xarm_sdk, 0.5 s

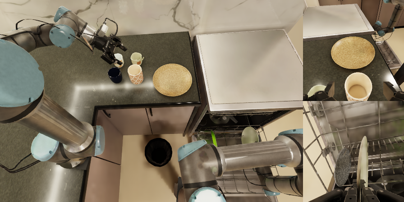R 496 -740 400, 50 3 -87, -15 99 -5, 7. L 502 205 1045, 11 -69 -72, -99 -16 0, 88. Camera 33 -155 1662, 40 21 -89, 33 -94 -7
right.set_servo_cartesian([495.5, -739.6, 400.4, -176.5, 29.7, -169.9])
right.set_gripper_position(64)
left.set_servo_cartesian([501.7, 204.8, 1044.8, -179.9, -44.2, -80.9])
left.set_gripper_position(849)

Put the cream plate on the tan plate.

right.set_servo_cartesian([496.9, -744.2, 422.3, -175.9, 29.8, -169.5])
right.set_gripper_position(1)
left.set_servo_cartesian([501.8, 204.8, 1044.8, -179.9, -44.3, -80.8])
left.set_gripper_position(850)
